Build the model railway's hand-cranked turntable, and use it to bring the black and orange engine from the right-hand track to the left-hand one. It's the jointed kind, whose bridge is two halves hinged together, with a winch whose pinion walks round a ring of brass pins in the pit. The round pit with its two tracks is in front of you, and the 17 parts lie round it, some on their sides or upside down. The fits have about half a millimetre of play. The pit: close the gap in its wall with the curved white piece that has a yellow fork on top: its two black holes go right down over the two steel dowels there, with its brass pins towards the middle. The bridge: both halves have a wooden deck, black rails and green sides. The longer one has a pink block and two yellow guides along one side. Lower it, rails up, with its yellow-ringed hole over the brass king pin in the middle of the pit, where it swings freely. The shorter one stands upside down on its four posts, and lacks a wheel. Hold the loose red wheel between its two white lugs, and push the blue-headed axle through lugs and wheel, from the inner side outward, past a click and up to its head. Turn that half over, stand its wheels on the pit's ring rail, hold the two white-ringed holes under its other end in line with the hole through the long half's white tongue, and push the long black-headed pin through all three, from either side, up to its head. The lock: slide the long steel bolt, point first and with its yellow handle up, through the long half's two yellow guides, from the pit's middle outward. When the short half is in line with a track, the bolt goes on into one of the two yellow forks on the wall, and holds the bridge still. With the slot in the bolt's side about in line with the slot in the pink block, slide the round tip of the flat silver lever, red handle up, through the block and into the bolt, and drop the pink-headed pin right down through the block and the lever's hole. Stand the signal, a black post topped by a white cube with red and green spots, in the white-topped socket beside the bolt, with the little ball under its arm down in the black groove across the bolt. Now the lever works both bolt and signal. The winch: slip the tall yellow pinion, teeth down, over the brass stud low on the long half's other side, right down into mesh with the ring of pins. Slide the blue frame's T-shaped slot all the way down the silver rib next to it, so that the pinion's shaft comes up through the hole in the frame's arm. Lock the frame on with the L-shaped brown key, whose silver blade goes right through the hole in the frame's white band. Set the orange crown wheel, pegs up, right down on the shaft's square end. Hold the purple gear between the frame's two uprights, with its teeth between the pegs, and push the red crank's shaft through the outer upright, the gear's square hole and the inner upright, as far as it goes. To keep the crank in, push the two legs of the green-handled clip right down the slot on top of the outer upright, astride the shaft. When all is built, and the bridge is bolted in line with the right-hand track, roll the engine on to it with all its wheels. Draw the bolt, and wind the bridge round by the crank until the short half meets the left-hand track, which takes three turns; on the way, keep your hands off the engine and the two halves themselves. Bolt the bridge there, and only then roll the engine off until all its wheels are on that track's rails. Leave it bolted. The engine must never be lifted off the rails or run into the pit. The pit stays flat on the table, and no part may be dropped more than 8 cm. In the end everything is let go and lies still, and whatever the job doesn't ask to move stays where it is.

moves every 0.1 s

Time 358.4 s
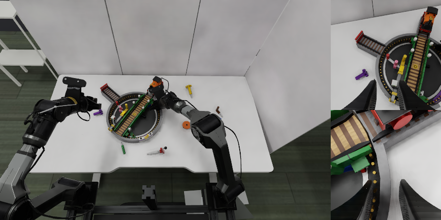C560 R493728394478586547589499545029 L428665358518574564597496477023

R499501504
R499500503
R499500503
R499500503
R499500503
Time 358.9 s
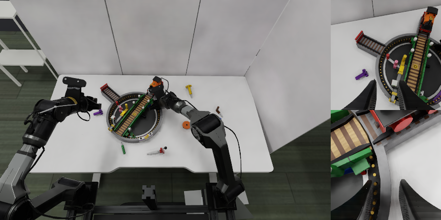C560 R492728395477585547589499545029 L428665358518574564597496477023

hold
hold
hold
hold
R500500500500500500471
R500500500500500500471
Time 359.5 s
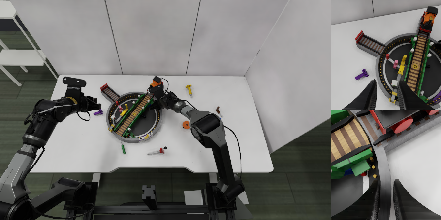C560 R492728395477585548589499545014 L428665358518574564597496477023

R500500500499500500485
R500500500500500500489
R500500499500500500489
R500500499499500500489
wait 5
R501500500
hold
